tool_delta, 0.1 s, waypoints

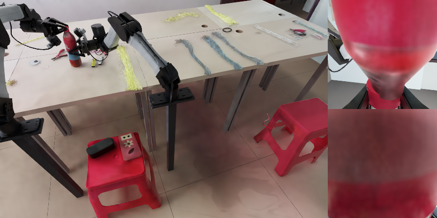R -522 500 932, -94 4 -35, -35 2 94, 59. L -512 381 937, 99 10 12, -12 3 99, 28. Camera 597, -1 73 68, 100 2 0

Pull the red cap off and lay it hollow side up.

R469493498501494509460 L469496496498497502472
